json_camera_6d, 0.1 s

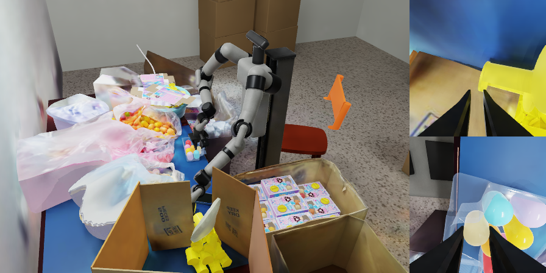R -36 64 2113, 0 83 56, -92 22 -33, 31. L -90 416 1592, -17 97 -19, 95 22 23, 16. Camera 1296, 0 -83 -56
{"right": {"position": [-0.036, 0.064, 2.113], "rotation": [0.400, 0.519, -0.756, -0.917, 0.222, -0.333], "gripper": 0.031}, "left": {"position": [-0.090, 0.416, 1.592], "rotation": [-0.259, 0.138, 0.956, 0.950, 0.215, 0.227], "gripper": 0.016}}

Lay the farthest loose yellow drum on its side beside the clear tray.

{"right": {"position": [-0.035, 0.067, 2.113], "rotation": [0.406, 0.512, -0.757, -0.914, 0.221, -0.341], "gripper": 0.025}, "left": {"position": [-0.088, 0.420, 1.598], "rotation": [-0.256, 0.131, 0.958, 0.952, 0.205, 0.227], "gripper": 0.016}}
